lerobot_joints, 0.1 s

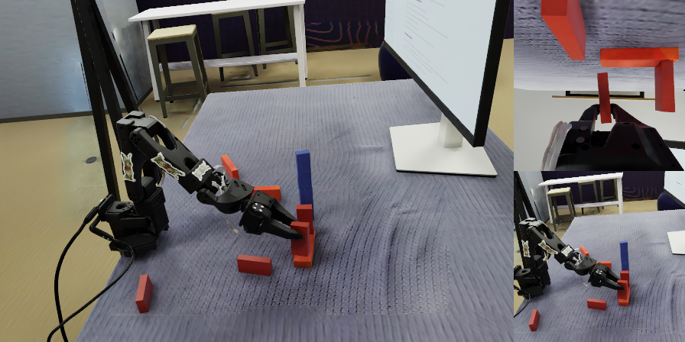R joints 7 6 45 -25 -85, 295 -43 73, 89 -11 -43, 11 99 -3, 13. Camera 385 -541 483, -23 84 -50, 97 20 -12
{"j1.pos": 7.1, "j2.pos": 6.1, "j3.pos": 44.8, "j4.pos": -25.1, "j5.pos": -85.2, "grip.pos": 11}

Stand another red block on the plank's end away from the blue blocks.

{"j1.pos": 6.2, "j2.pos": 6.4, "j3.pos": 45.5, "j4.pos": -26.3, "j5.pos": -85.5, "grip.pos": 0}
